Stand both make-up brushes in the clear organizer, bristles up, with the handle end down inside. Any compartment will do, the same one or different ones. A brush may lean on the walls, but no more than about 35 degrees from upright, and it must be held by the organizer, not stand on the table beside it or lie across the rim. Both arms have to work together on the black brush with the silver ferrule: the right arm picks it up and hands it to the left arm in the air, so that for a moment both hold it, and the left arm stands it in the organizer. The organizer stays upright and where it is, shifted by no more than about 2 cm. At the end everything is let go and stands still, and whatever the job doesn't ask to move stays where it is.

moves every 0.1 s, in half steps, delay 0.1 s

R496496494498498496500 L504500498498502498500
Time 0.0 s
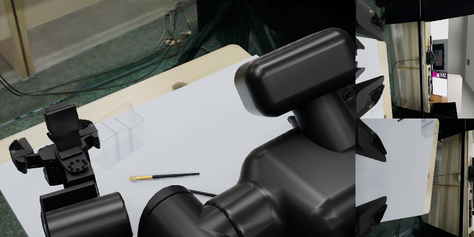C542 R569730511438560551565502576082e637714412 L435693457455526586589501546082e490722349

R491490487496496492500 L510500495494506498500
R478474473493490484500 L520494493490510499500
R472468462495482484500 L525494488486514497500e429480521
R477470477495490488500 L514490493492508499500e436480502
R478476471487492481500e590392653 L513494485486512497500e405462486
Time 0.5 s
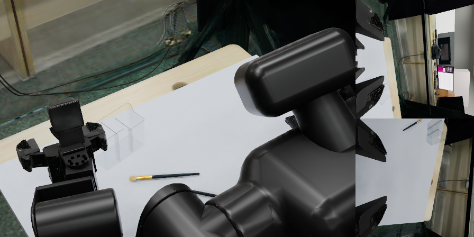C542 R564727505440567543558500581082e641711425 L440694456463534586592501539082e483719352

R486464471484494467500e613326703 L527498482480518493500
R479442449477486459500e617250739 L533496480476522494500e370424466
R478420433473486454500e603182758 L539494476473524492500e364400444
R483412421467488446500e568114754 L539498476471524492500e374386436
R495416420462496440500e518038723 L531504480474518494500e405396448
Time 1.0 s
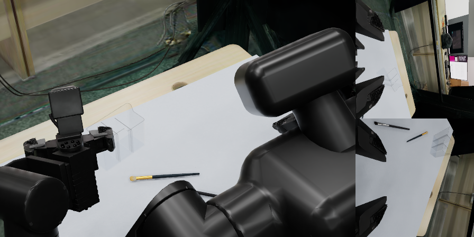C542 R555724499440573533545496589082e653691445 L448693452478550584597502525082e460706345

R510432435464506440500e471048674 L521504487482512497500
R515446455470512442500e426090621 L515504491488510499500
R527462478481516449500e406170564 L514502493492508499500e471448478
R520474499491514460500e409272524 L512500495492506499500e472446476
R504484504499504478500e434382508 L508502494492504501500
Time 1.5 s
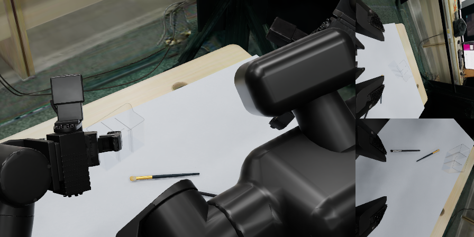C542 R552713486462591515539501592082e651630471 L453694449488561578599501514082e446689338

R496492492497498490500 L508500496494504498500
R496494492498498496500 L504500498496504498500
R494492494498498496500 L504500498
R494492492496498496500 L506500498496504498500e489470487
R492492493498496496500 L506500498e485462485
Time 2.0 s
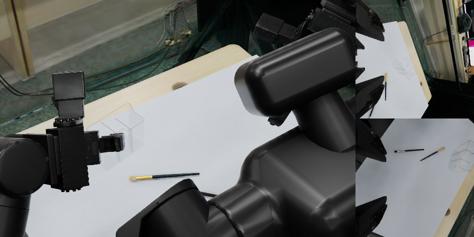C542 R552711485471595513539500592082e641614473 L455694448492564576599500511082e442683336

R496494492498496494500 L500500496496502500500
R498498494 L504502498
hold
hold
hold
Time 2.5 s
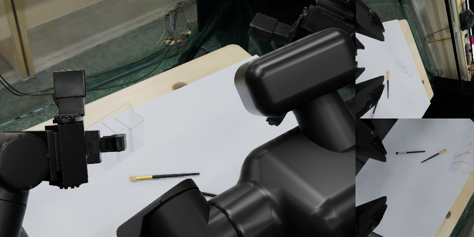C542 R551710484473596511537500593082e637610473 L456694448493566575600500509082e441678335

hold
R490506493
R481514487
R468528474498496498500
R458538465498494496500
R466532468498494496500
R466532468498494496500
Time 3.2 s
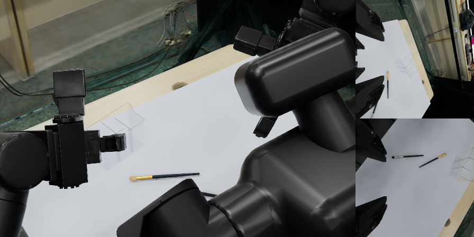C542 R544715479474596510535500594082e627607477 L456694448493566575600500509082e441678335

R456536465498494496500
R458536465500494496500
R458536465500496496500
R454538463498494496500
R456536467498494496500
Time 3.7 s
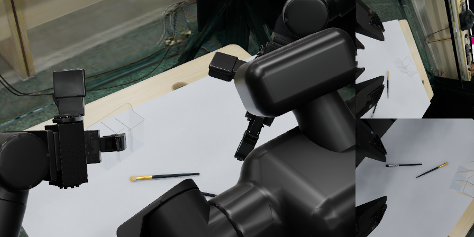C542 R533724470477597508530500595082e608606481 L456694448493566575600500509082e441678335

R462530472498496496500
R468526476
R473520482500498498500
R479516485
R481512489500498500500
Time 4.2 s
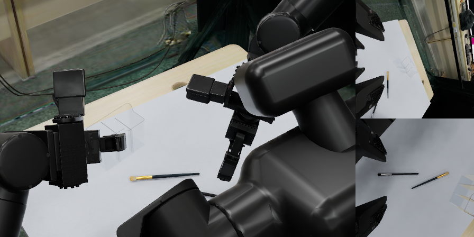C542 R525731464480598506527500596082e593609483 L456694448493566575600500509082e441678335

R487510491
R490508493
R492506495500498498500
R492506495
R492506495
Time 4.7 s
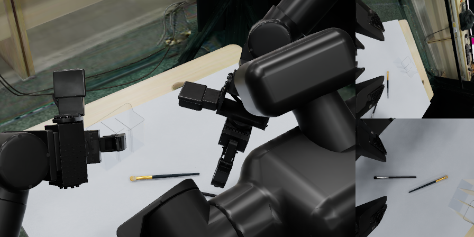C542 R522733461480598505526500597082e588610483 L456694448493566575600500509082e441678335

R492508495
R492504497
R496502498
hold
hold
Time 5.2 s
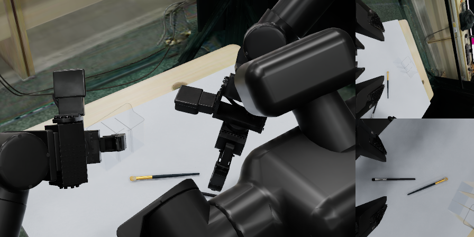C542 R521735460481598505526500597082e586611483 L456694448493566575600500509082e441678335

hold
R494512504500500500460
R490526505500500500460
R486540505500500500462
R488542507500500498474
R490538507500500498491
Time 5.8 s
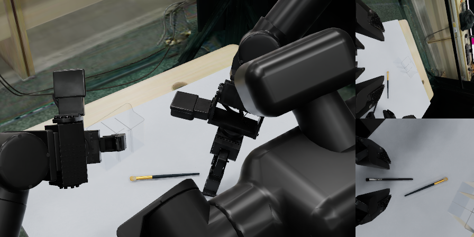C542 R518740461481598505526500597046e582615484 L456694448493566575600500509082e441678335

R492526506
R496522502e499528512
R496520502e501528512
R496518500
R496514502
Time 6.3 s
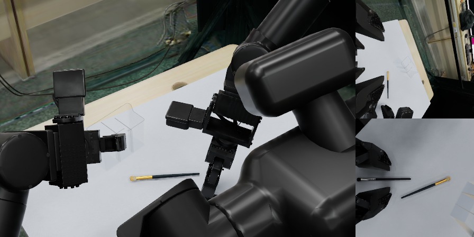C542 R517746462481598505526500597042e579621486 L456694448493566575600500509082e441678335

R496512502
R498508502
R500510502e504516508
R500512502e505520510
R500510500
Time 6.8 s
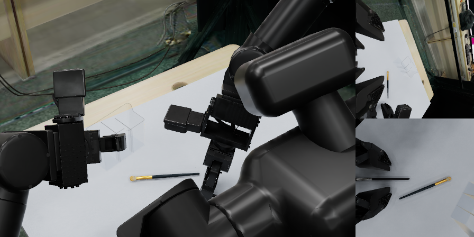C542 R516749462481598505526500597042e578623486 L456694448493566575600500509082e441678335

hold
hold
hold
hold
R500500500500498500460
R500500500500498500460
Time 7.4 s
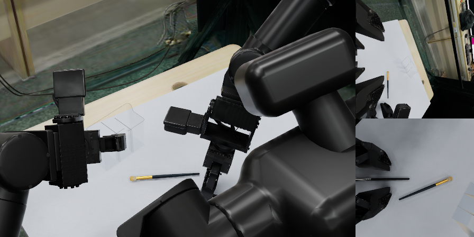C542 R516750462481598505525500597038e578625487 L456694448493566575600500509082e441678335

R500500500500500500468
R502498498498500500487
R502498498498500500496
R502498500500500500495
R502498500500500500495
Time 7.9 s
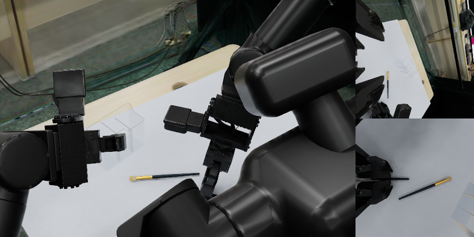C542 R516749462481598505525500597006e579624487 L456694448493566575600500509082e441678335

R500488500 L504500502502504506465
R500478500 L510502503503508510465
R486456507496502500495 L522506505505514518469
R473440514490506501495 L526508506506518524481
R471452518494506504495 L522506505505514516495e500496494
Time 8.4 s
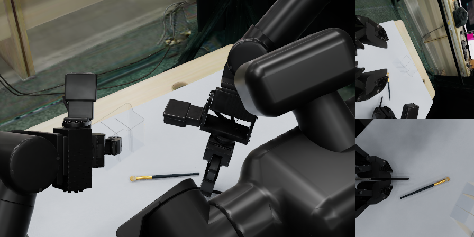C542 R515744462482598502526503596006e580621486 L458695449492564577600509502051e441681336

R467458522492506504495 L518504505505512514500e497486484
R463456520484508503495 L516508503503512520500
R446444533484510505495 L524510504503516520500
R465464522492506503495 L518506503503510512500
R465466522492506503495 L516504503503510512500e497480482
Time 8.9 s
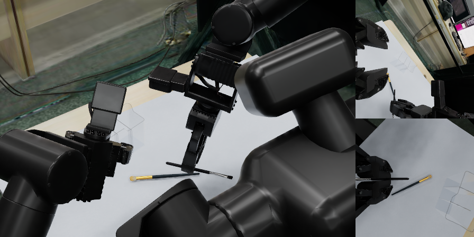C542 R506732468479597492532514594006e581617485 L463696450492560580597524491048e442682336

R461458519484508501495e490506501 L518506505505512516500e494472474
R448448531484512505495e486510501 L522512503503514520500
R463466520490508505495 L520512499501510512500
R465468520490506503495 L518510501503512512500
R461460517484508501495 L520508505505516518500e497478480
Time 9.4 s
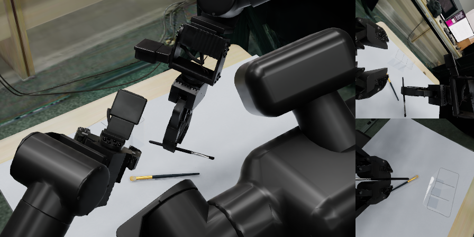C542 R497723473476596483538525589006e578618484 L467697452493556583591537483048e442679333

R452452529484510503495 L524510502503516520500e493468480
R459460525488508503495 L530516502504518524500
R467468520490508503495e480522501 L536514506506522528500
R483484509494504502495e492522506 L540518505506524530500
R492496503 L540518505506524530500
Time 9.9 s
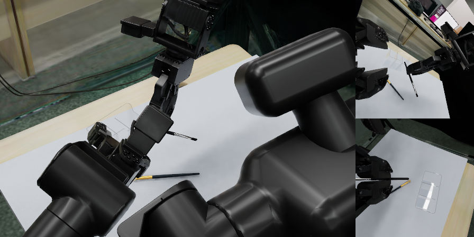C542 R488713477473593474543535583006e572620483 L473699454495549587577557472048e441674329

L540516503506524530500e492476499
L540516503506526530500e494482500
L538518506506526530500
L538518506506524528500
Re504514508 L540518503504524528500
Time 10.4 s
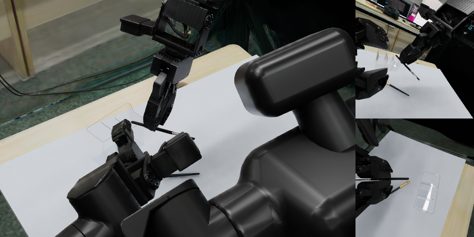C542 R488713477472592474543536583006e572622484 L482702456502542591551578463048e440670329

Re504518508 L538516506506524530500
L538518506506524530500
L538518506506524528500
L537516508506522528500
L529514508506518524500
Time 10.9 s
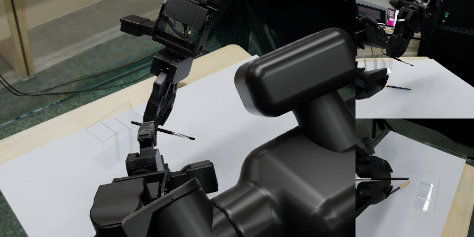C542 R488713477472592473543537583006e573623485 L491705458510539592519590460048e440672330

L524510504505514516500
L518508503503512514500
Re504514508 L516506503503512514500
Re504516508 L514504505503510512500
L512504503503508510500
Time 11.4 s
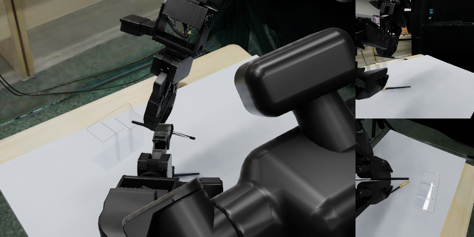C542 R488713477473593474543536583006e573625485 L496707459516538591500592462048e440674332

L512502503503506508500
L512504503503506508500
L512504505503508510500
L508502503502506506500
L504500502
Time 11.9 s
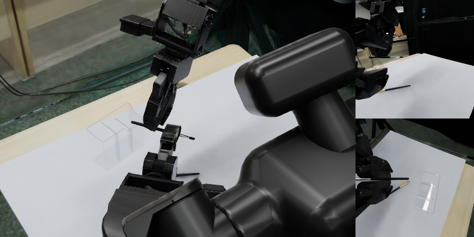C542 R488713477473592474543536583006e574625485 L499708460518537591490593464048e440675333

hold
hold
hold
hold
L503502510500500500489
L503506518500500500489
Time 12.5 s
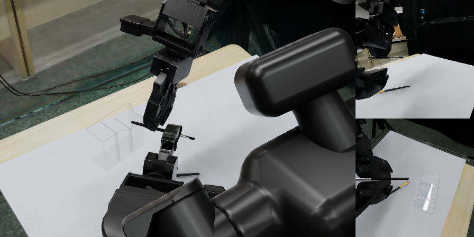C542 R488713477473592474543536583006e574626486 L499708460519537591490593465047e440676333

L506510534500500500491
L507512540
L504506530
L502504524
L504506524
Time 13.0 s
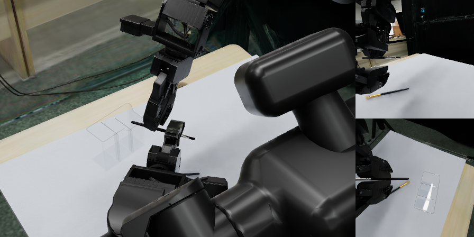C542 R488713477473592474543536583006e574626486 L500711467519537591490593464038e441682340

L504504524
L503504518
L503504516
L503504514
L503502514
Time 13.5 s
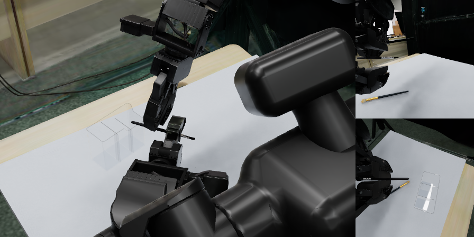C542 R488713477473592474543536583006e574626486 L501712472519537591490593464038e442685344

L503502514
L503502512
L502500506500500500462
L502500502500500500462
L500498500500500500471
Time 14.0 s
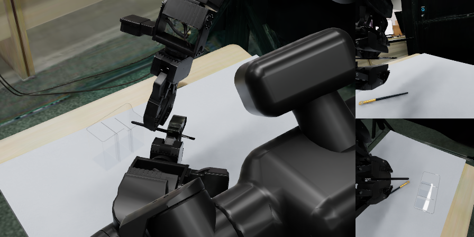C542 R488713477473592474543536583006e574626486 L502713474519537591490593464019e442687347

L500498500500498500490
L500500500500498500495
L500500500500500500495
L500500500500500500495
hold
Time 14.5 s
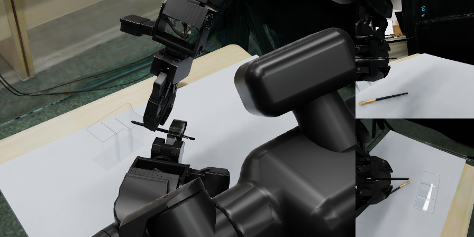C542 R488713477473592474543536583006e574626486 L502713474518537591490593464005e442687347

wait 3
R500500500500500500526
R500498500500500500526
R500498500500500500521
R500498500500500500509
R502486504 L496496502498500496495
R506474508 L490492505493500490495
